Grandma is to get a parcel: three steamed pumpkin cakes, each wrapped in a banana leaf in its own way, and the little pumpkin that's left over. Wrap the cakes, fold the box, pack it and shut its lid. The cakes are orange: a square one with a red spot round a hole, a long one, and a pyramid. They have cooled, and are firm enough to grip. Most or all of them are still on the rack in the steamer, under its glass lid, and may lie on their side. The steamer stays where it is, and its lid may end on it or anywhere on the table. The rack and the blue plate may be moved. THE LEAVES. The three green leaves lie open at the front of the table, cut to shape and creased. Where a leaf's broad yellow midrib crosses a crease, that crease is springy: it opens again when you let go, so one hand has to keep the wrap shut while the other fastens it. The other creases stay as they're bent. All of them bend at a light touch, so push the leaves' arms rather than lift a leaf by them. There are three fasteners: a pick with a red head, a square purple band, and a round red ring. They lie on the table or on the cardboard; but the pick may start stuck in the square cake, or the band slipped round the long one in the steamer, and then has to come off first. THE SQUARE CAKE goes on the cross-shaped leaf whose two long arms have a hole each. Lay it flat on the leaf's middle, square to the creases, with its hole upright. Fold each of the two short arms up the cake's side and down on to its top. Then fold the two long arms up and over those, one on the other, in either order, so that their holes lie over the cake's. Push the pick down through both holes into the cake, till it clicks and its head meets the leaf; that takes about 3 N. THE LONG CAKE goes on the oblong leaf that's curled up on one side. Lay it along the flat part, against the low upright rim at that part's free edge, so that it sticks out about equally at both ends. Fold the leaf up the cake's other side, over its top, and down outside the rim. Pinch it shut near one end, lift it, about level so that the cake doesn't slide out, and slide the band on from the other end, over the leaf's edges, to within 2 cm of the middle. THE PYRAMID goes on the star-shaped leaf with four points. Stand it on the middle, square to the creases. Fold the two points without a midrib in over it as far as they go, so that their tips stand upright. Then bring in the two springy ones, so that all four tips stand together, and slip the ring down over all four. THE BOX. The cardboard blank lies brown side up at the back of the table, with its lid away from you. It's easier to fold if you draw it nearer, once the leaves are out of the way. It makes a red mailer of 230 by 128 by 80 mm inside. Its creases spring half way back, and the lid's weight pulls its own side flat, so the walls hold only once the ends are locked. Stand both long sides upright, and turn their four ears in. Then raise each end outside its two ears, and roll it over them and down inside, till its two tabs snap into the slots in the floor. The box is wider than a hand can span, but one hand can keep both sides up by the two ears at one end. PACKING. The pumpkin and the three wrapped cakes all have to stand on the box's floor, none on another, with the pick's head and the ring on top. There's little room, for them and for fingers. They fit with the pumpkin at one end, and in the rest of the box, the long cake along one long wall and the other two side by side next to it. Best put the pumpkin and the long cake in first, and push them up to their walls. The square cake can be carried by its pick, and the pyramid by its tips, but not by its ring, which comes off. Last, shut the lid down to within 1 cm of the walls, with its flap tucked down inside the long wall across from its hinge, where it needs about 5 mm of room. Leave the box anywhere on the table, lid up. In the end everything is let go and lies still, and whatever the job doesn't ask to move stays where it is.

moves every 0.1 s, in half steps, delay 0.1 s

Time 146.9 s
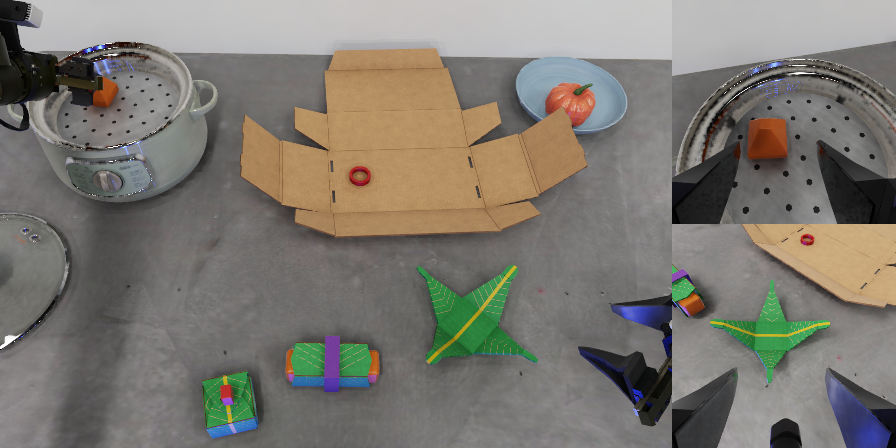C555 R575634310445564554570500572064 L413630405516562577598499480054

L482506521503490501500
L486504515501494502500
L491506510
L491508505
L491510505
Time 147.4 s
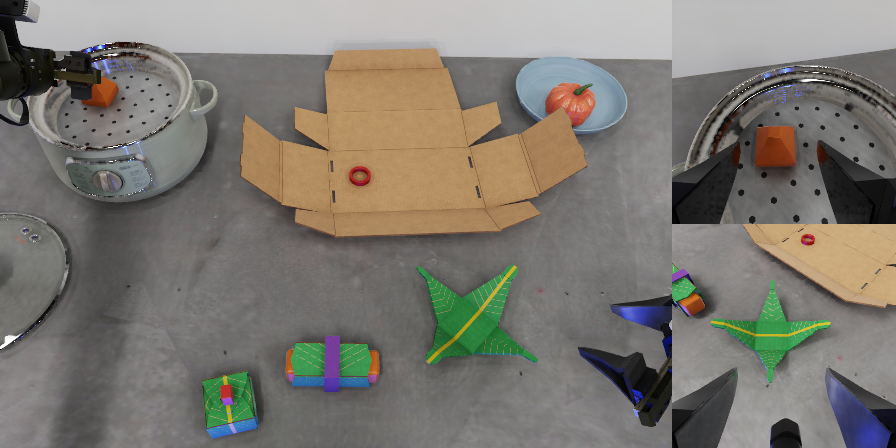C555 R575634310445564554570500572064 L412630407514561578599499483054

L493510505
L494508506
L494508506
L494508506
L493508505
L493508505
L493508505
L494508506
L494508506
L493508505
L493508505
L493508505
L494506506
